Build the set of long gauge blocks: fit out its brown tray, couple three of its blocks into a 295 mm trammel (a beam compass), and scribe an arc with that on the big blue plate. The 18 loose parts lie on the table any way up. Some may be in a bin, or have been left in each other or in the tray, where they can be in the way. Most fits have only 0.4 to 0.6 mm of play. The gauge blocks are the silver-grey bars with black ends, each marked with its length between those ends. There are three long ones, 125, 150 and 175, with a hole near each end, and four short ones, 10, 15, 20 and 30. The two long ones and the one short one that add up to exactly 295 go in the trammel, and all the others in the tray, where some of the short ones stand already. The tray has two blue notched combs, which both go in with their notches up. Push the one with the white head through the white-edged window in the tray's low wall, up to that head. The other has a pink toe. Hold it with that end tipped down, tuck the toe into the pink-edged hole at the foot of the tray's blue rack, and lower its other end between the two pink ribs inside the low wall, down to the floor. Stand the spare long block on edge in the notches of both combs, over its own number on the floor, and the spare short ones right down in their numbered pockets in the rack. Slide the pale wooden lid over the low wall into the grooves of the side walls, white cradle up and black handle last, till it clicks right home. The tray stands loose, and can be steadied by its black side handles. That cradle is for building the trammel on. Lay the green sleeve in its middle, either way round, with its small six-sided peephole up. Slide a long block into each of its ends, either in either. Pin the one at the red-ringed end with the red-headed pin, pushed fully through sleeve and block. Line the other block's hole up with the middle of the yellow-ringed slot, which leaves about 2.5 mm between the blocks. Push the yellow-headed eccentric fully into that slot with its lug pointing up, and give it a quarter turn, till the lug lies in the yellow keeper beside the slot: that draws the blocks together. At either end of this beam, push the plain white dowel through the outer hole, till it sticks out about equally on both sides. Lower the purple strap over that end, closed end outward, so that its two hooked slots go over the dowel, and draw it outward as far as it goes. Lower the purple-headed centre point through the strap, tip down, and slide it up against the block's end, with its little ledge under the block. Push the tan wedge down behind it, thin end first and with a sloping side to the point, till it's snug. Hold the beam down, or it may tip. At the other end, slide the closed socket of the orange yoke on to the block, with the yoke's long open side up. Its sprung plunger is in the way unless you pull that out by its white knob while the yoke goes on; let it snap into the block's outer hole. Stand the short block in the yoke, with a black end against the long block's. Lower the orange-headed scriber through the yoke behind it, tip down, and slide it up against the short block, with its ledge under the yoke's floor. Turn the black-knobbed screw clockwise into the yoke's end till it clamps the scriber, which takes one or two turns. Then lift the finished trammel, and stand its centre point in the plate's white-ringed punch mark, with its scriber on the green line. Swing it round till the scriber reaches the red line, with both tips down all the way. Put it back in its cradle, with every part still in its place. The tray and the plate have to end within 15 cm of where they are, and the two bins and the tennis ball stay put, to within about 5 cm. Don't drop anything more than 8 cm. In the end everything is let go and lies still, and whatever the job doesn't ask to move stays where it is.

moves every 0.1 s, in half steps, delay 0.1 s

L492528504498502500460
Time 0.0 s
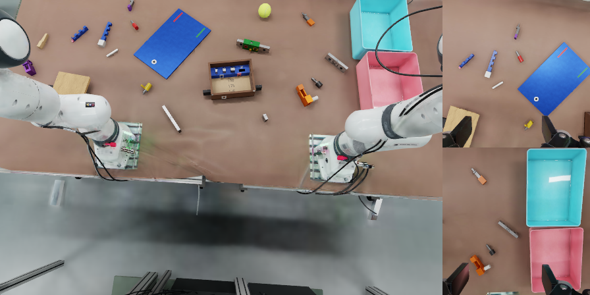C577 R665639432500600496600500492085e645593320 L383628440498600508599501513085e381592321

L482558507494504500460
L475584512492506500461
L469598514492510502478
L465602514492512502494
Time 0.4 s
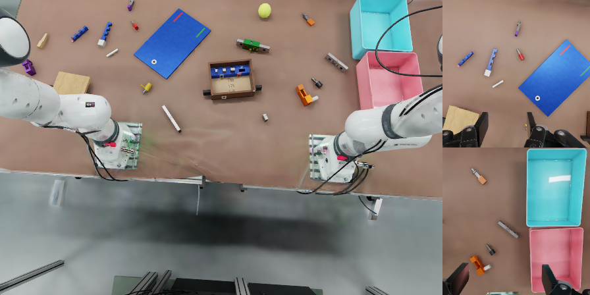C577 R665639432500600496600500492085e645593320 L381635441498600505599502512047e381592322

L463600512492512502500
L463596510492512502500
L461594510494512502500
L461594512494512504500
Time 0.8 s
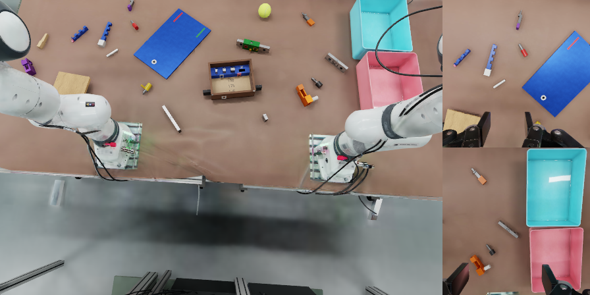C577 R665639432500600496600500492085e645593320 L378651444498600500600502509044e380592325

L461594512494512504500
L461594510492512504500
L461594510492512504500
L459592512492514504500
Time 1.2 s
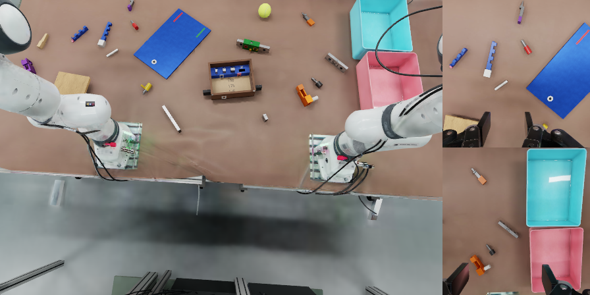C577 R665639432500600496600500492085e645593320 L374665445499600496600502505044e380593329

L457592513492514504500
L457592513492514504500
L457594515492512504500
L459594514492512504500
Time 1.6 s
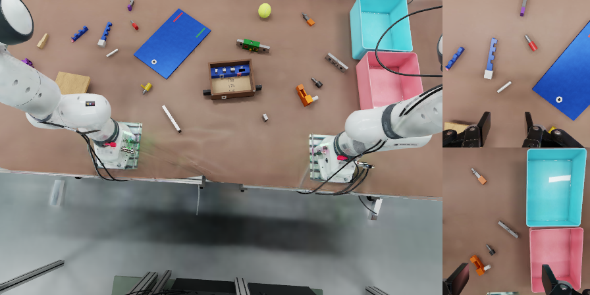C577 R665639432500600496600500492085e645593320 L370679447498600491600502501044e379594335

L459594514492514504500
L467564510496512504500
L467564510496512504500
L465566510496512504500
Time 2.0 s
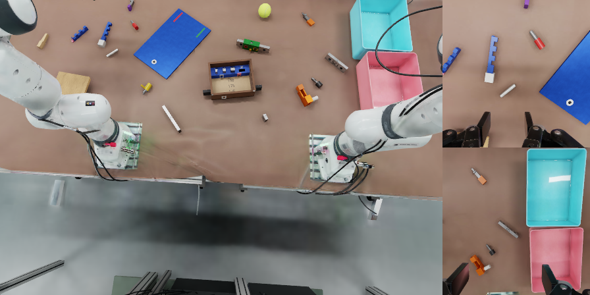C577 R665639432500600496600500492085e645593320 L366693449498599487600502497044e378596342

L461576510494512504500
L466560508494510504500
L467568510494512502500
L465572512494512502500
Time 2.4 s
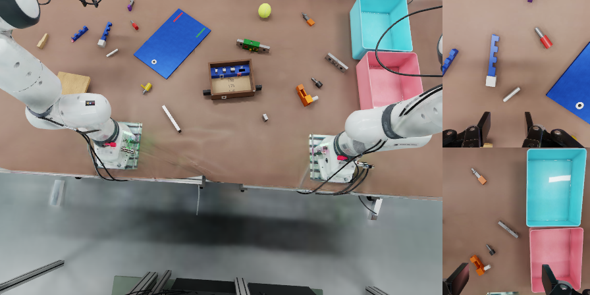C577 R665639432500600496600500492085e645593320 L363703450497599484600502495044e377598348

L461580516494514502500
L465560514496512504500
L465564516494512504500
L465568518494512502500
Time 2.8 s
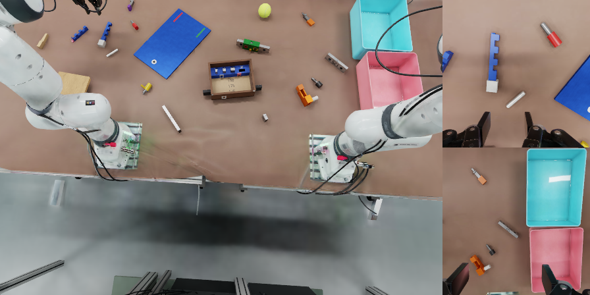C577 R665639432500600496600500492085e645593320 L360714451497598481600501491044e375601354

L461576520492512502500
L465556520494510502500
L463564524494512502500
L462568526494512502500
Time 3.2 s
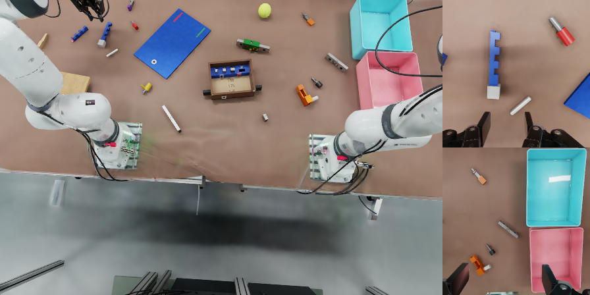C577 R665639432500600496600500492085e645593320 L357725452497597477599501489044e374605360

L460572526494514502500
L465558522494512502500
L467554522496510502500
L469544522496510502500
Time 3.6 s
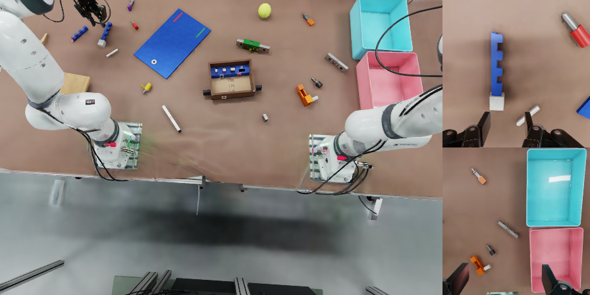C577 R665639432500600496600500492085e645593320 L354735453496597474599500486044e373610367

L471538522496510502500
L471532520498510502500
L473526518498510502500
L475522516498508502500
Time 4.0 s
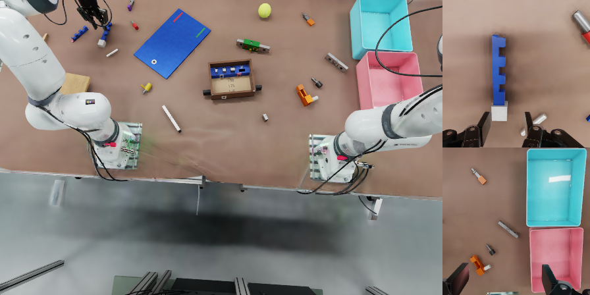C577 R665639432500600496600500492085e645593320 L352742454496596472599499484044e371614372

L477518513498508504500
L477516515498508504500
L479516513498508504500
L479516513500508502500
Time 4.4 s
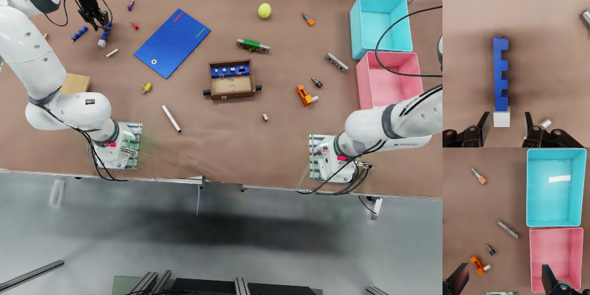C577 R665639432500600496600500492085e645593320 L351745455496596471599499483044e371616374

L479510513500508502500
L481504511500508502500
L483500511500508502500
L483498511500508502500
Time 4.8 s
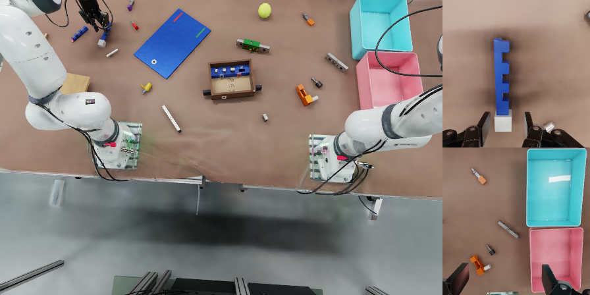C577 R665639432500600496600500492085e645593320 L350747455496596471598499483044e371618375

L485498509500506502500
L485498509500506502500
L486498507
L490498505
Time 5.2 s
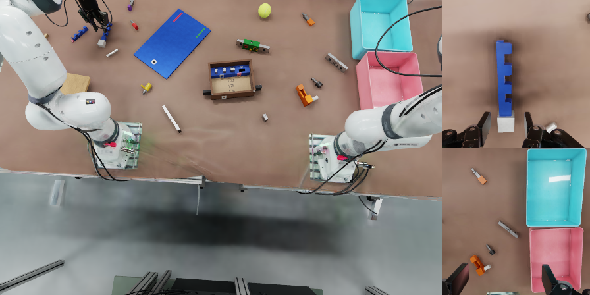C577 R665639432500600496600500492085e645593320 L349746456495596471598499481044e370618375

L494500500
hold
hold
hold
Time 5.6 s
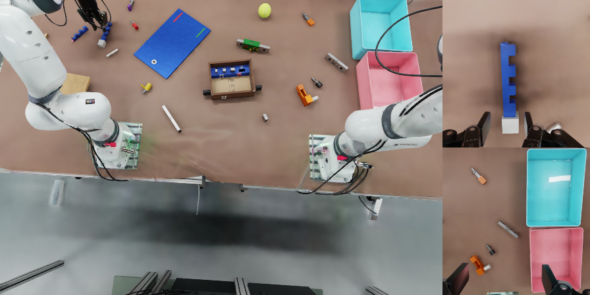C577 R665639432500600496600500492085e645593320 L348747457494596471598500480044e370619376

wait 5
L502516494
L499530490
L499540486
L499546484
L497540488
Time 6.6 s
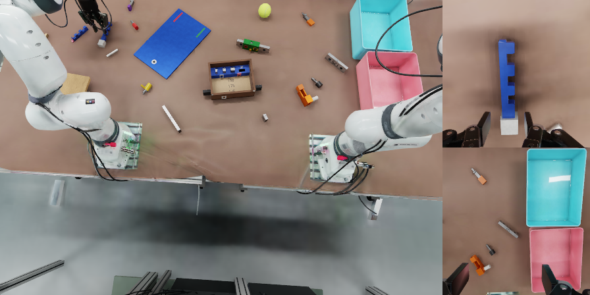C577 R665639432500600496600500492085e645593320 L348749456495595470598499480044e370620377

L497534488
L497526490
L499524490
L499524488
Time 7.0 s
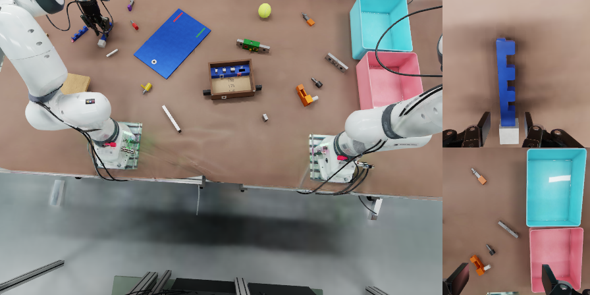C577 R665639432500600496600500492085e645593320 L348754455495595469598499480044e370621378

L499524488
L499524488
L499518490
L500514492
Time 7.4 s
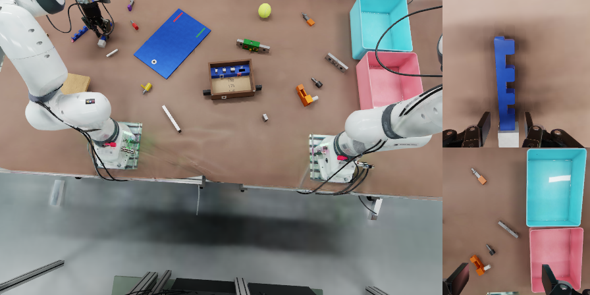C577 R665639432500600496600500492085e645593320 L348756454495595469598499480044e369622378

L500510494
L500508494
L500506494
L500506494
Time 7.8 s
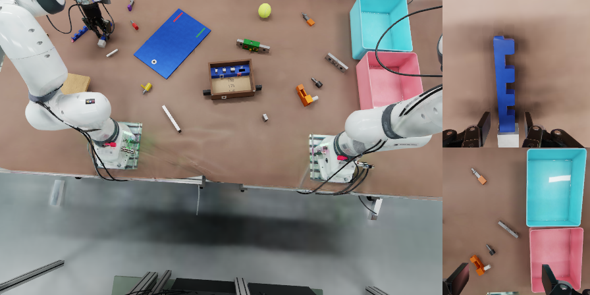C577 R665639432500600496600500492085e645593320 L348757454495595470598499480044e369622379

L500506492
L500502492
L500496494
L500492496
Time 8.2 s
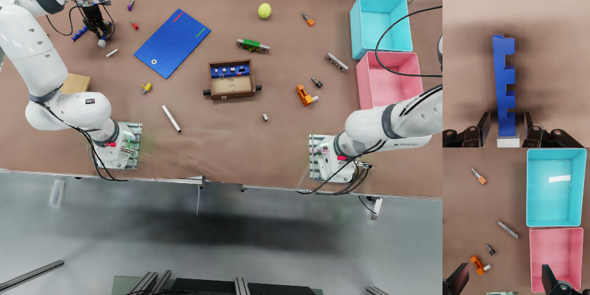C577 R665639432500600496600500492085e645593320 L348759453495595471598499479044e369622379

L500490498
L500492498
L502494498
L502496498
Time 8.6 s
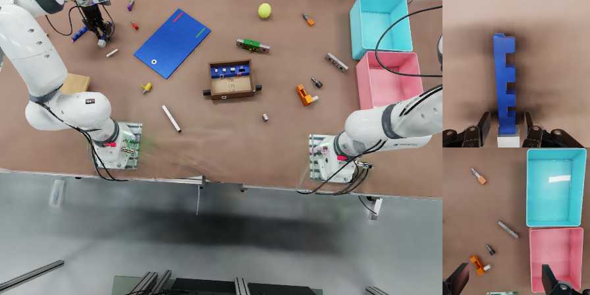C577 R665639432500600496600500492085e645593320 L348758453494596471598499479044e369622378

hold
hold
L500502500500500500460
L500502502500500500460
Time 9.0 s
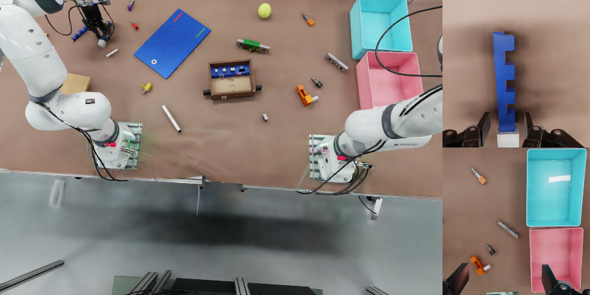C577 R665639432500600496600500492085e645593320 L348757453494596471598499479043e369621378

L500502502500500500460
L500502502500500500475
L500502502500498500480
L500502502500498500480
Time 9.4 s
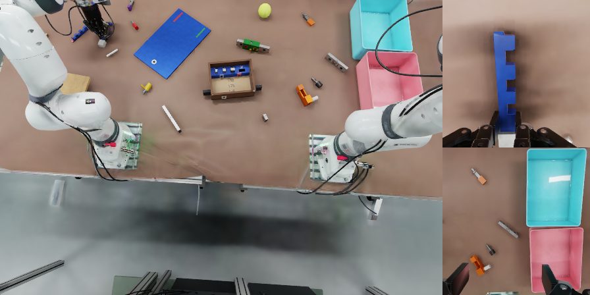C577 R665639432500600496600500492085e645593320 L348757453494596471598499479020e369621378

L500502502500500500480
hold
hold
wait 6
R474516500500498506460 L500488502
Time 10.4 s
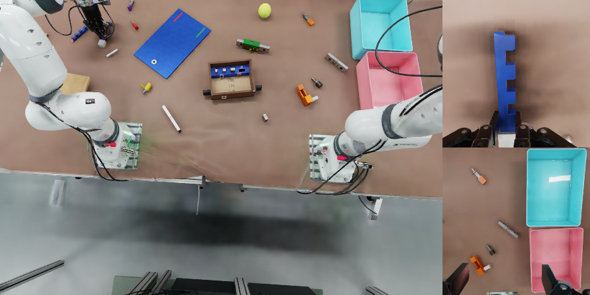C577 R665639432500600496600500492085e645593320 L348757453494596471598500480020e369621378

R448532501501496510460 L500474502
R422544501503496514460 L500460502
R430538502503496514475 L500458502
R424538497505498514490 L512446497500498498490
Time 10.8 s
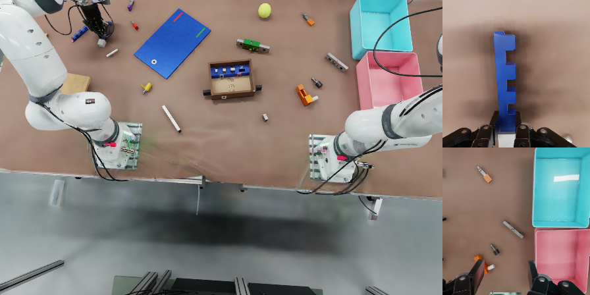C577 R659643433497600495600503494049e645593320 L348756453494596472598500480020e369620377

R419536493505498516500 L522436495
R411540489507498520500 L532430492498498496490
R427530488505498516500 L529440490
R425532486505500516500 L555456487500494492490
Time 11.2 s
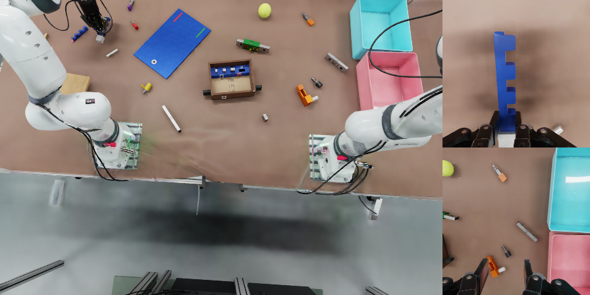C577 R649650434490599496599509497044e644593319 L349749454494596472598500479020e370618375

R421534489505500516500 L577470483501490490490
R411540491507498518500 L601480480501488486490
R427530490505500516500 L591484481501490486490
R425532488505500516500 L595482482503490484490
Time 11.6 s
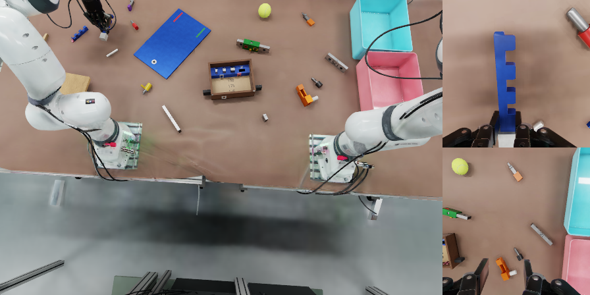C577 R639656434484599496599516499044e643593317 L357746454497596473598498481020e371615373

R421532489505500518500 L597480484503488484490
R413538491507498518500 L607480484505486482490
R429530490507498514500 L587480485505488486490
R427532488507498516500 L591480485505488486490
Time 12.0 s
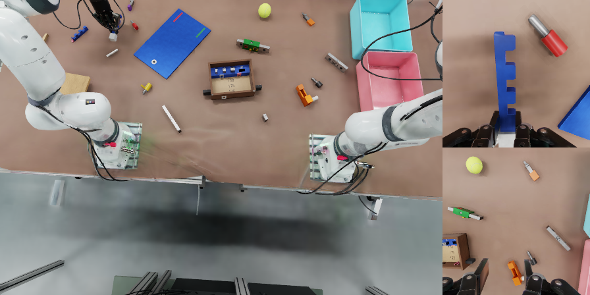C577 R628662434477597497597523501044e642592316 L369745453503596474598492484020e373613371

R423532489507498518500 L595480484505488484490
R415536489507498520500 L605478484505486482490
R431528490507498516500 L587480487503488486490
R429530490507496516500 L589480487503488486490
